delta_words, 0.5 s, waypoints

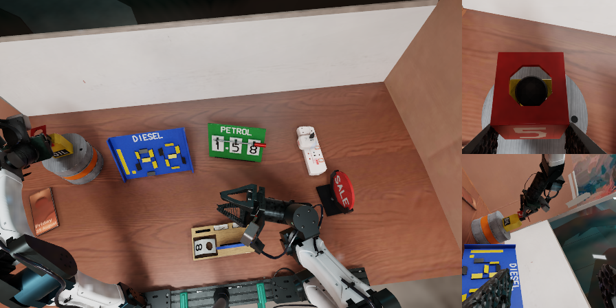R -28 595 164, -98 -17 13, 20 -95 23, 60. L -584 637 356, -24 68 69, 94 0 33, 43. Camera 878, -2 89 45, 100 2 0

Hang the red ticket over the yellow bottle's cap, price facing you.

R right 0 open 1 L down 8 away 1 tipaway 0 close 11
